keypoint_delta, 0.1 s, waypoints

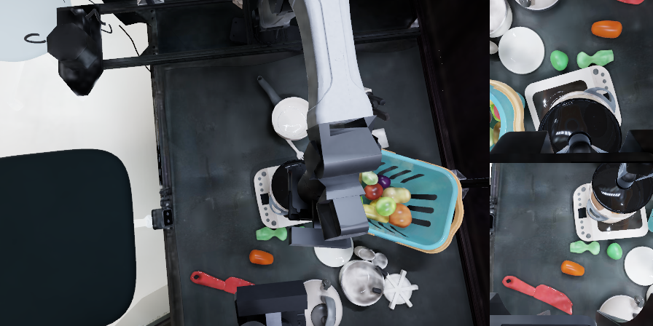R 43 525 -205, -4 90 44, 99 -1 10, 56. L 119 566 24, -3 96 -29, -100 -1 6, 25. Camera 704, 0 99 12, 100 0 0

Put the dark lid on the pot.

R499499500505501500496501500 L498509497507498493496497493
